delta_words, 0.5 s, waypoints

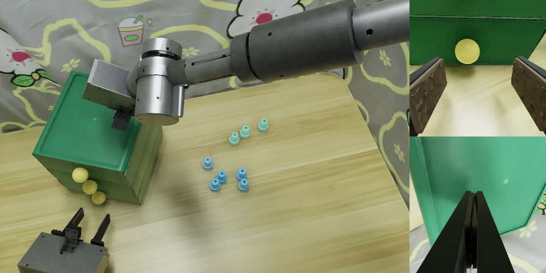R -170 632 384, -39 89 24, -90 -43 11, 0. L -253 834 225, 22 45 87, 97 -4 -23, 56. Camera 897, 0 89 46, 100 0 0

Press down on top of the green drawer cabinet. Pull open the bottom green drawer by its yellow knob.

R left 13 down 1 away 2 tipaway 1 ccw 2 L right 1 down 4 away 6 tipaway 1 cw 1 tipleft 1 close 1
